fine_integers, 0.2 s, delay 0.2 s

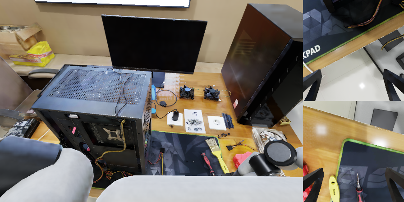R 208 -230 76, -8 -1 -100, -16 99 0, 90. L 184 398 92, 42 -29 -86, -57 -82 0, 88. Base. Camera 64 57 689, 70 0 -72, 1 -100 0
20758,-23019,7607,2411,-30546,136,8973,18426,39806,9181,27595,-8656,7504,8817,0,0,0

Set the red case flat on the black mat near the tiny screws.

20729,-23031,7603,2417,-30538,162,9000,18450,39792,9184,27575,-8658,7506,9000,27,-1952,85
